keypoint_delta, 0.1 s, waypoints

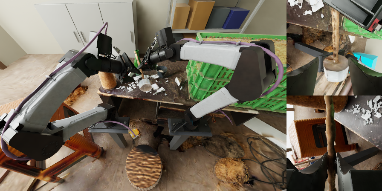R -26 334 496, -73 53 43, 63 76 14, 15. L -45 311 395, 63 56 53, 64 -77 6, 52. Camera 562, -2 76 65, 100 2 0

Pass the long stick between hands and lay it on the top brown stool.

R498511501508515496489492490 L537532515488505515483510500
